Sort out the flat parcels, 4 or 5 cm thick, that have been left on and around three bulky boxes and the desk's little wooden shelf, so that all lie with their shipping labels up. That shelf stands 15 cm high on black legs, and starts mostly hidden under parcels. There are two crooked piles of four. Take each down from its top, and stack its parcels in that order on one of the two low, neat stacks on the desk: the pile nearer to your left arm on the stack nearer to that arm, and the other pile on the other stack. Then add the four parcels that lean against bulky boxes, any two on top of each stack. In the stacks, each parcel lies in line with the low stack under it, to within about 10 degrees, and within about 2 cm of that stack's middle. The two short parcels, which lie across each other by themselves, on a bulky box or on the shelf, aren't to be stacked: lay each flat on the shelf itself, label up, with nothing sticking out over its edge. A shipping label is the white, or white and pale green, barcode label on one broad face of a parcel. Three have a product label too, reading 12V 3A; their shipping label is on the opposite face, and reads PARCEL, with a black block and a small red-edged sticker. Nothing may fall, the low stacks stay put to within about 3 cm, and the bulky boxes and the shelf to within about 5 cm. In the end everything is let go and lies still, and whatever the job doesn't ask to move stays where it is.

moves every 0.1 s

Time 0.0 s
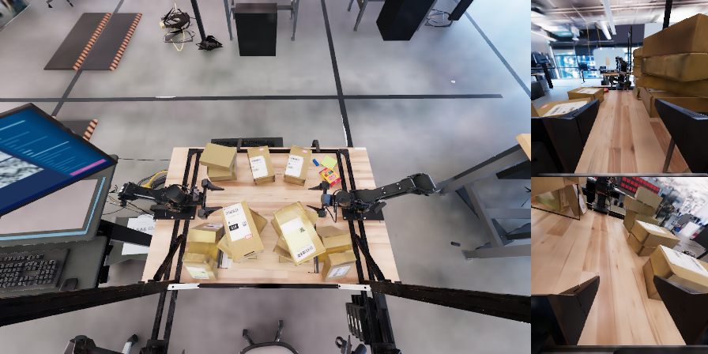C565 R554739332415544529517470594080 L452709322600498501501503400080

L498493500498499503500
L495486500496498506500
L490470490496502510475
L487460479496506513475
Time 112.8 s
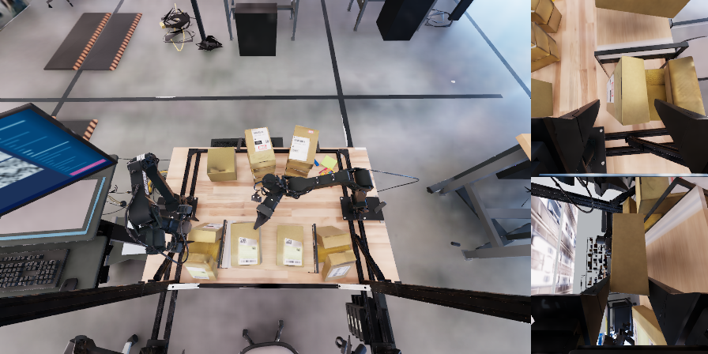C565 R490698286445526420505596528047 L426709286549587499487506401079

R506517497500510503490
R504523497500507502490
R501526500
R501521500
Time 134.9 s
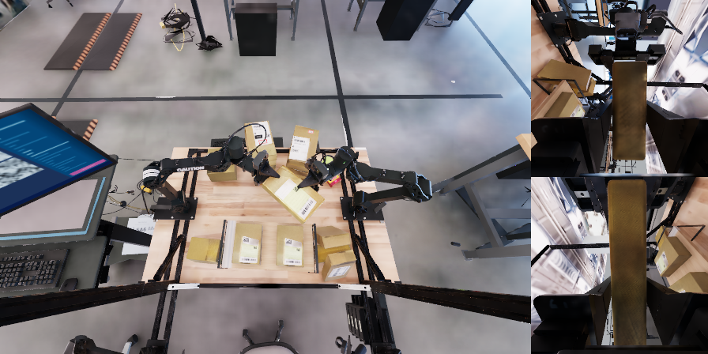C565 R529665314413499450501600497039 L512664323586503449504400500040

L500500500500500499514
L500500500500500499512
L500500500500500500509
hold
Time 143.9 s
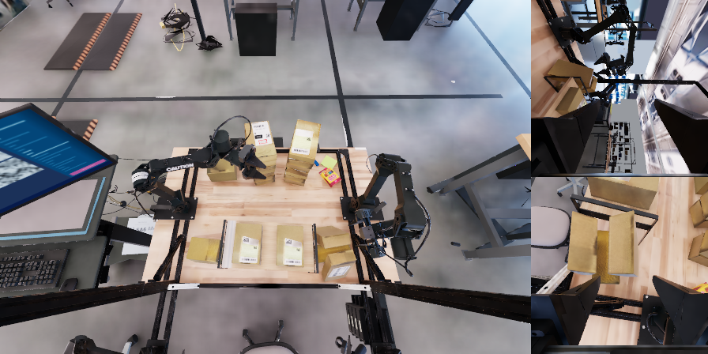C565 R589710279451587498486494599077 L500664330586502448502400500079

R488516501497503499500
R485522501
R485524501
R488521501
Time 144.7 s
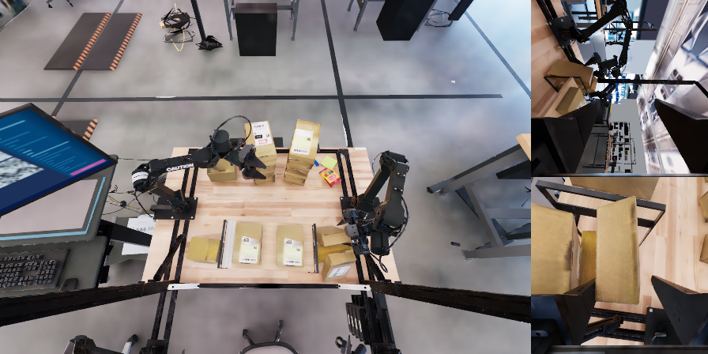C565 R581721283452588497488497599072 L500664330586502448502400500079

R498498516500500500492
R498498516501500500488
R498498516501500500491
R498497515500500500487
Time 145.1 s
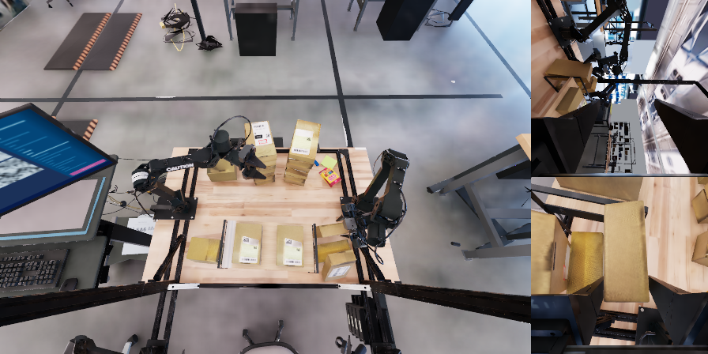C565 R581720289452587498488496599057 L500664330586502448502400500079

R498498515500500500491
R499499509500500500477
R500500503500500500481
R501500500500500500485
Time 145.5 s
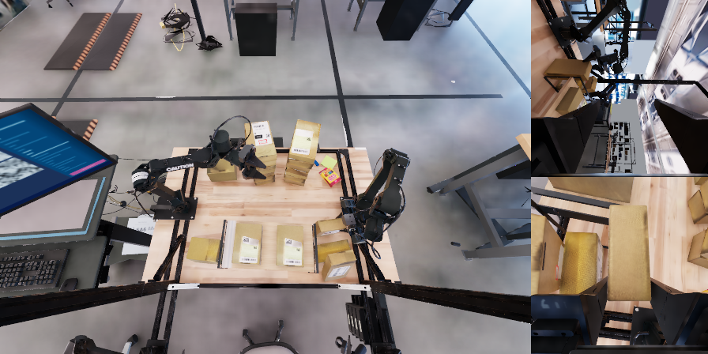C565 R580719292452587498488496599048 L500664330586502448502400500079

R500500500500500500485
R500500500500500500485
hold
R500498500
R500491502
R500483503
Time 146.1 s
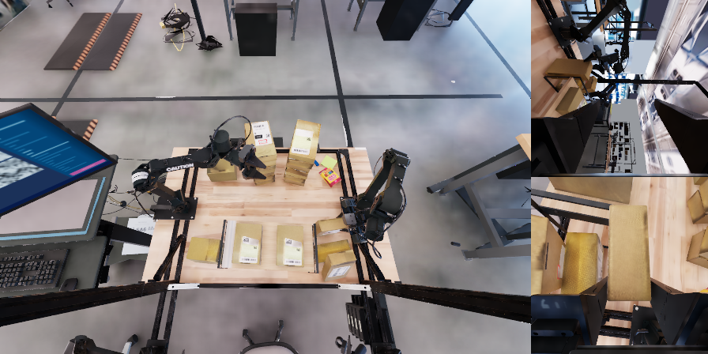C565 R581717293452588497488496599048 L500664330586502448502400500079

R499478503
R499478503
R503482518498508497490
R507487532496517495490
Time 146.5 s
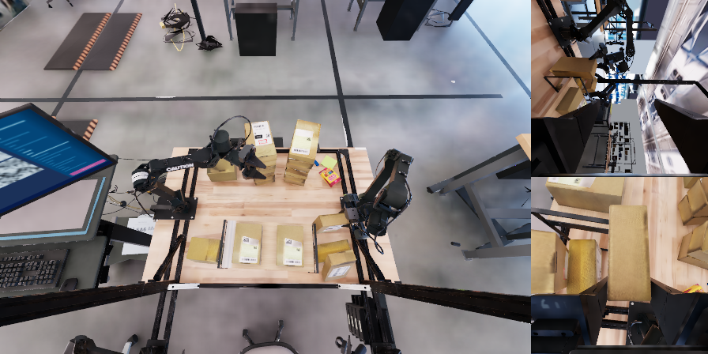C565 R581710298454589500495498600048 L500664330586502448502400500079

R495480542492526505490
R480471547491532517490
R467463540489533527490
R462459531488530532490
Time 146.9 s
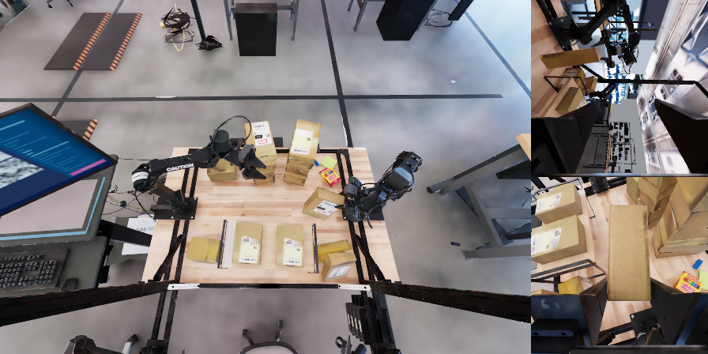C565 R573698314435576512534515593048 L500664330586502448502400500079

R460458519480529533490
R462459513473529533490
R464461503464524532490
R466462497459519532490
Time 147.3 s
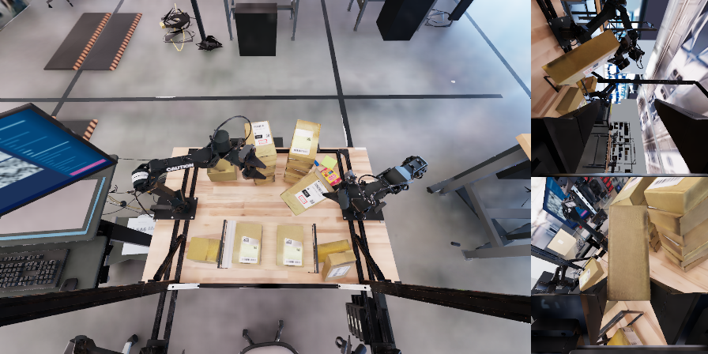C565 R557683318413546517546565560048 L500664330586502448502400500079

R467462490458510530490 L507500499500505501500
R468462486459504530490 L513500498500509501500
R473466487466499526490 L520500496500514500500
R478470487473496523490 L523500496500516499500
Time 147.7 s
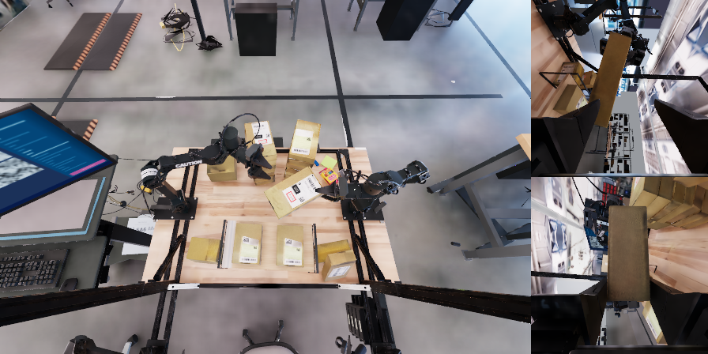C565 R545669313401515506516598514048 L506664329578502437503400501079

R485479491483496516490 L519500495500514499500
R490486493489496511490 L513500495500511500500
R496493497495498505490 L507500496500506500500
R499496499 L502500499
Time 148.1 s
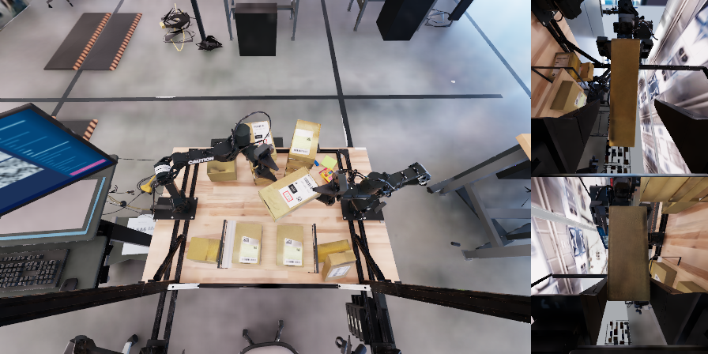C565 R541665311400503501503600501048 L510664327569501427502400501079

R500498500
R500498501
hold
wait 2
L505502499500501498500
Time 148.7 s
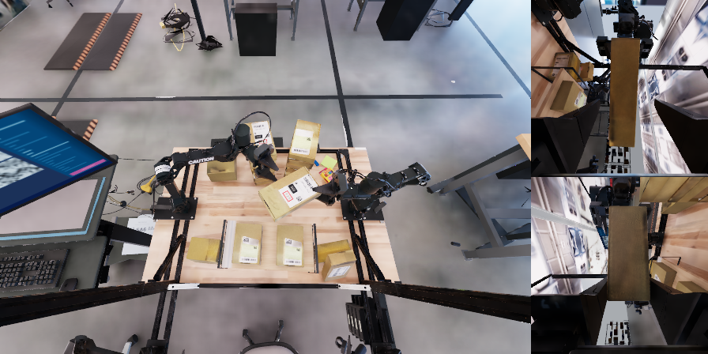C565 R541665311400503501503600501048 L511664327569501427502400500079

L510504498500502496500
L516503489499501497500
L520500481
L518498481
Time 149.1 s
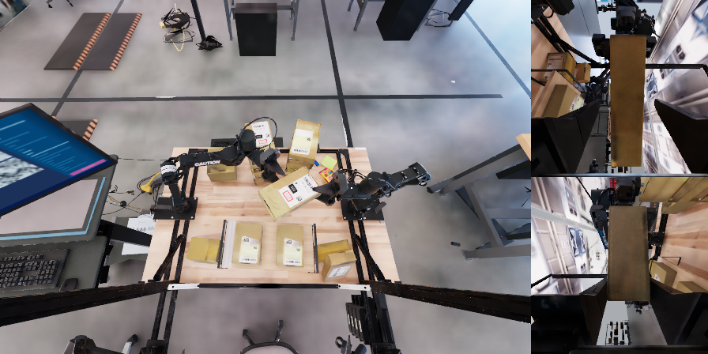C565 R541664311400502501502600501048 L516665323568498426499400502079

L515499486
L509500493500500500484
L505500496500500500484
L501500499500500500473
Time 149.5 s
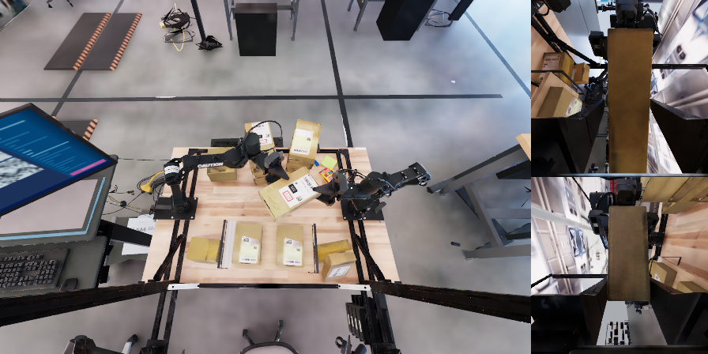C565 R541664311400502501502600501048 L520665319568498427499400501060

L501501500500500500482
L501501500500500500490
hold
hold
hold
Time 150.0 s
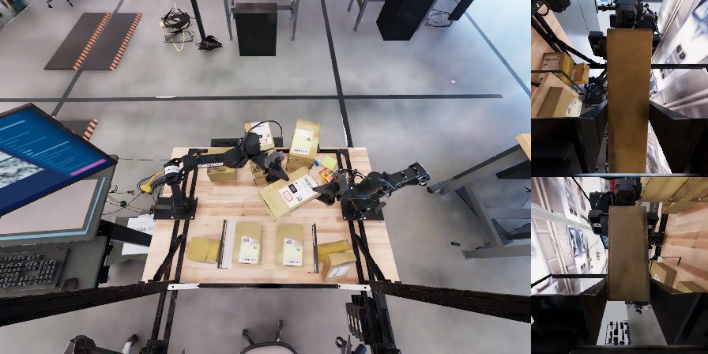C565 R541664311400503501503600501048 L520664319568498426499400501048

L500501500500500500484
L500501500500500500484
L500501500500500500485
hold
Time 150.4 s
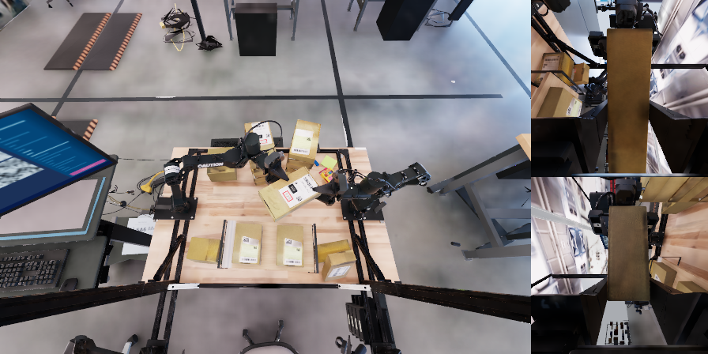C565 R541664311400503501503600501048 L520665319568498426499400501048

hold
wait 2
R500500500500500500514
R500500500500500500512
R500500500500500500509
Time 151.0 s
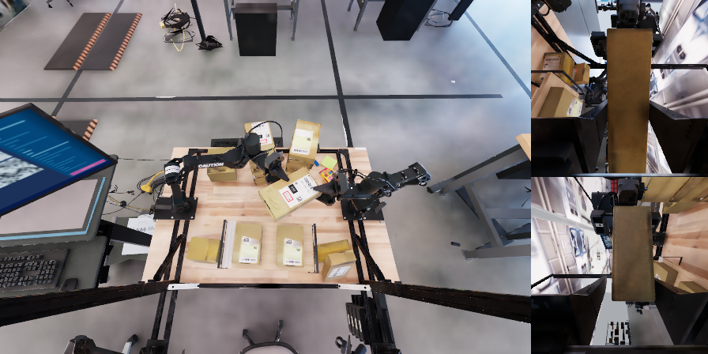C565 R541664311400502501502600501059 L520665319568498426499400501048

hold
hold
hold
R501501500500500500514
R503501500500500500514
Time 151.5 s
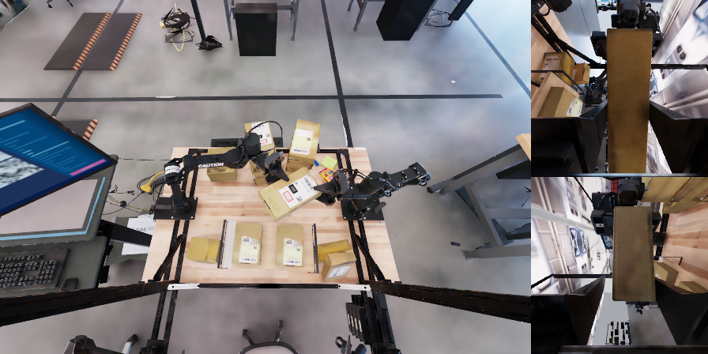C565 R541664311400502501502600501064 L520665319568498426499400502048

R514502500500500500516
R525502499500500500509
R532502500500500499505
R534501501
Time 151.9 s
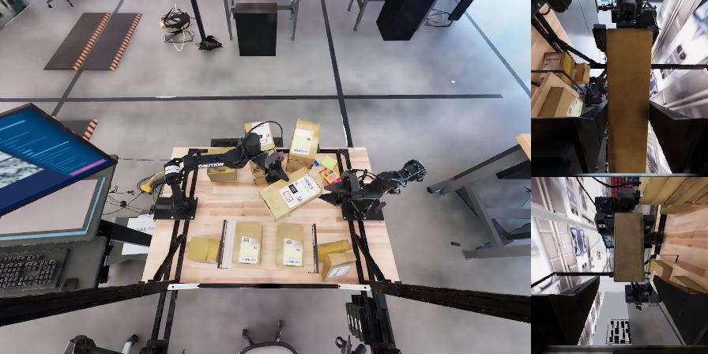C565 R552664311400501501501600501079 L520665319568498426499400502048

R520501501
R506500500
hold
hold
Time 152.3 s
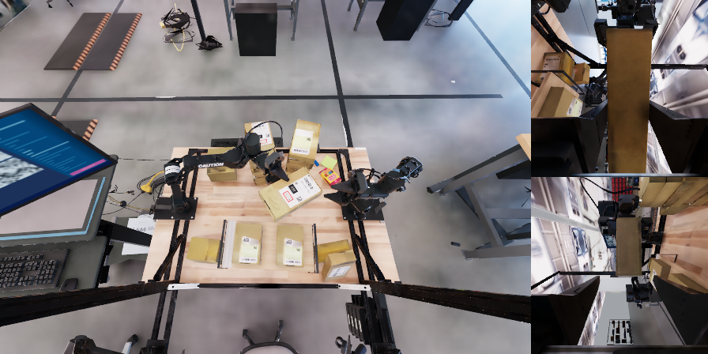C565 R556663311400500501500600500079 L520665319568498426499400501048

hold
hold
L496493509500495502490
L493488518499490503490
L485480535498479504490
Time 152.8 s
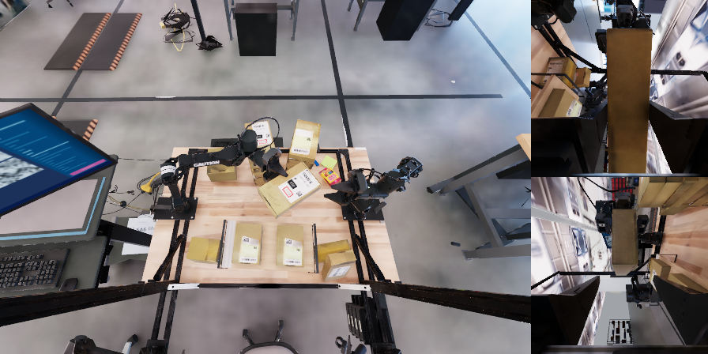C565 R556663311400500501500600500079 L518662324575500434502400502048

L480475546498471505490
L473477559501464505490
L468481565504462503490
L466496568506462505490
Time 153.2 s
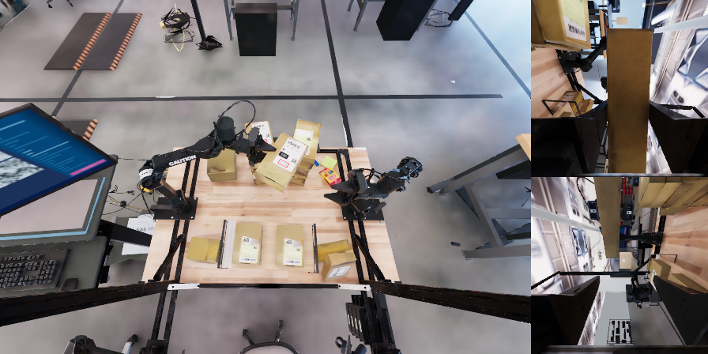C565 R556663311400500501500600500079 L508654348597507477507400501048

L466507568506463506490
L467517564504465507490
L467521560501468507490
L472521550500474506490
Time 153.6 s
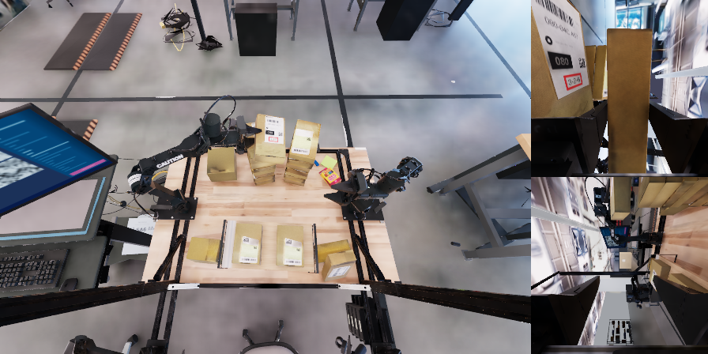C565 R556663311400500501500600500079 L495660374596517524517401501048

L477518540499478505490
L483513528499485503490
L487509519500490502490
L494505508500495501490
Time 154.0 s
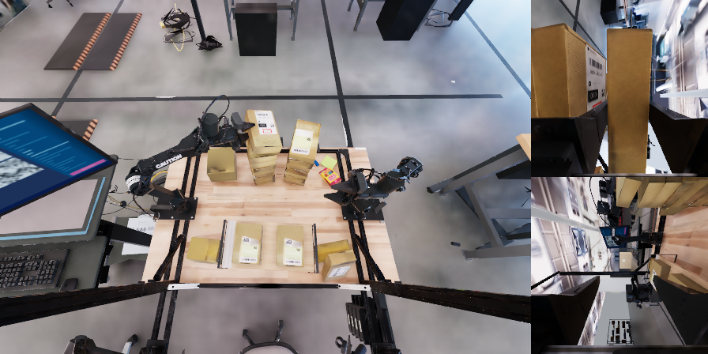C565 R556663311400500501500600500079 L489665384588521542521402504048

L499501502
hold
hold
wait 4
R501505493506497497500 L497505500500502500490
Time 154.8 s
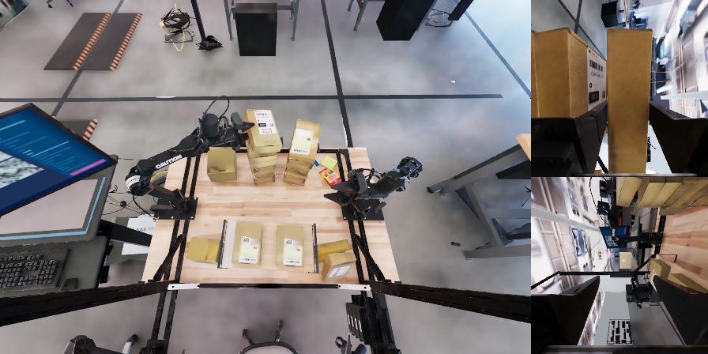C565 R556664311400501500501600501079 L488665385588521543521402505048

R502511486511493493500 L493509500499504500490
R505521472520486487500 L495513500500503500490
R507530462526480483500 L498514499
R512540451531472481500 L500511500500500500514
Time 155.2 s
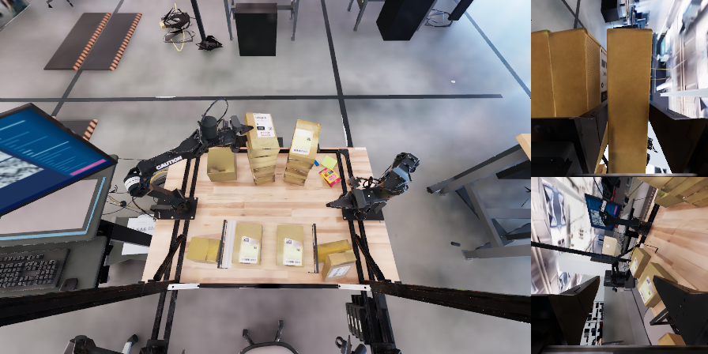C565 R558674299404523482516593532079 L487670384590521539520402505049

R516545446534469480500 L500506500
R522546444534467482500 L502503501498500507508
R525546447533467483500 L504502501497500515500
R527544451530468485500 L506500501496500521509
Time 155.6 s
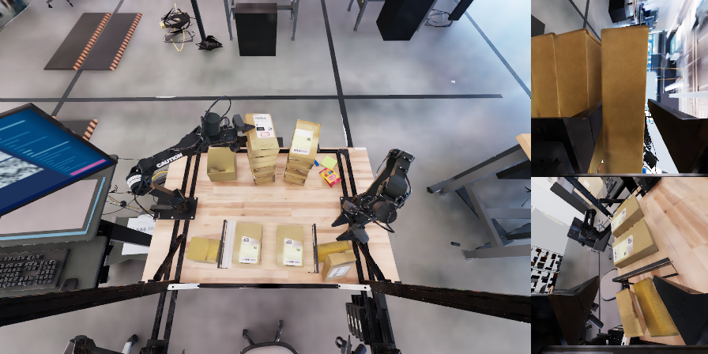C565 R566693277429560462512563577079 L488670385586533538533406507061

R528541454528469487500 L507502501495500524510
R525536461523474490500 L505502501495500522510
R522527469518479492500 L504502501496500519505
R515519479512486495500 L495502499498500511500
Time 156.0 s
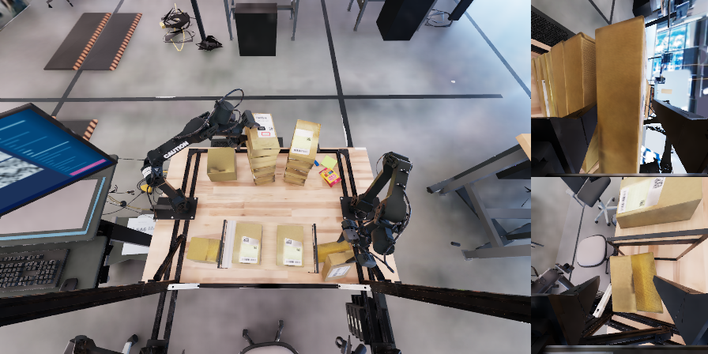C565 R575705263451579463492538592079 L490670385575556536556418511072

R511513485508490497500 L485502498500500504500
R505506493503495499500 L480502496
R502501498 L479501495
L473494492
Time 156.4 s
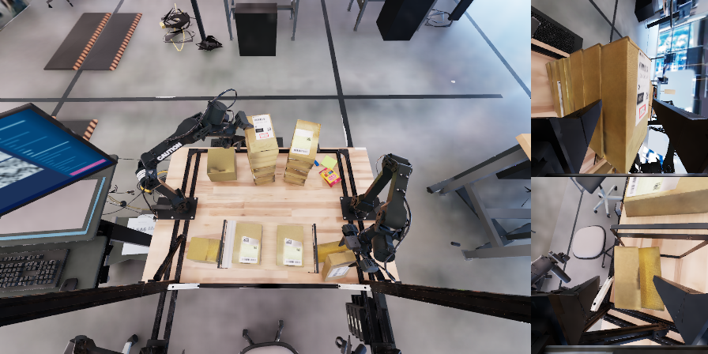C565 R577709260457583465485532594079 L483670384573558536558420511072

L469487489
L480491491
L493498497
L500502499
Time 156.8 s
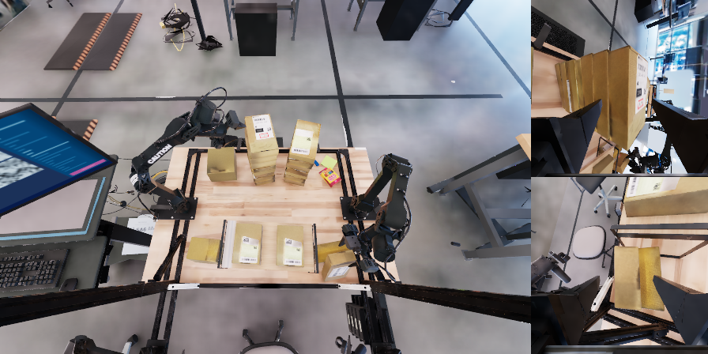C565 R577709260457583464485532593079 L475666381573558536558419511072

L500502500
L500502500
L500502500
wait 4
R497505495
R494511491499501499500
R490518488
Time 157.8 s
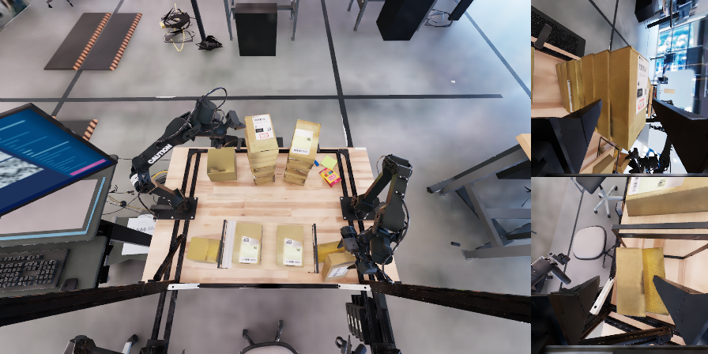C565 R576711257457583464486533593079 L475667381573558536558420511072

R489522486
R490520488
R492515491
R496509497500500500489
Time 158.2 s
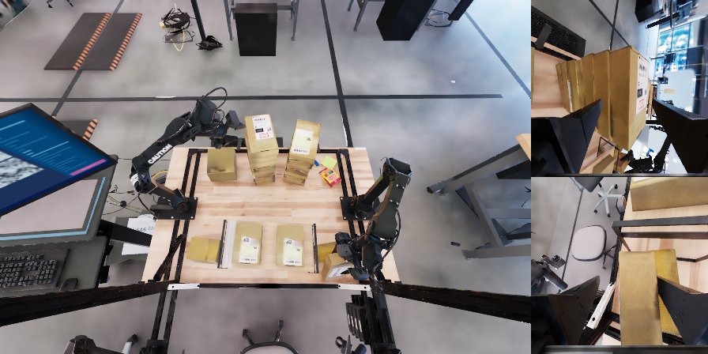C565 R572718253457583464486533593078 L475667381573558536558420511072

R497506502500500500489
R499503505500500500481
R499502506500500500487
R500502506500500500481
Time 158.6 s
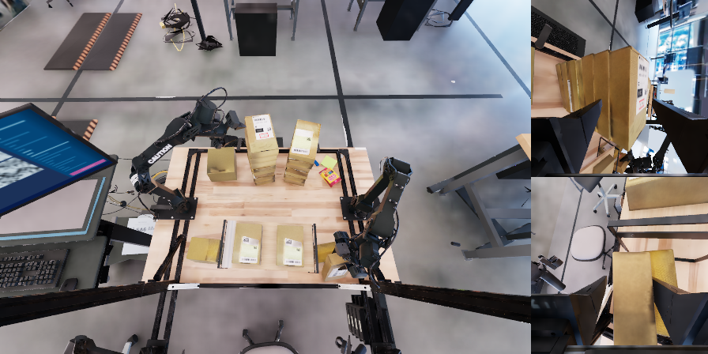C565 R571720255457583464486534593056 L475667381573558536558420511072

R500504505500500500487
R500502503500500500475
R499501501501500500481
R500500500500500500485
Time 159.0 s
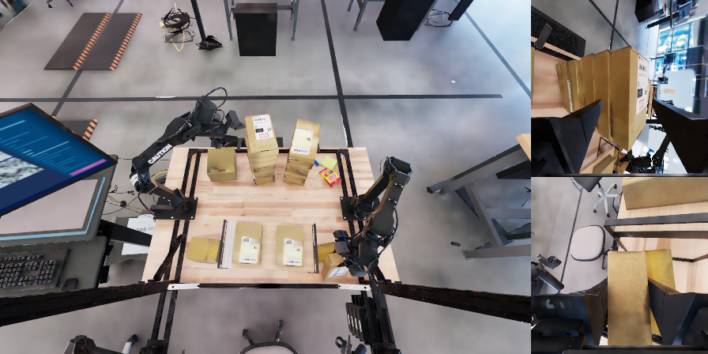C565 R571720256457583464486533593043 L475667381573558536559420511073

R500500500500500500485
R500500501500500500485
hold
R500500501
R500490501
R500483502
R500478502
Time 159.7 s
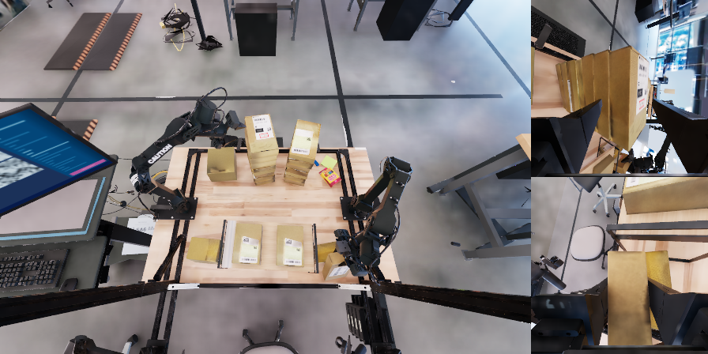C565 R571716256457583464486533593043 L475667381573558536559420511073

R499478502
R499468503494500501490
R501459504489501500490
R502442511487498503490
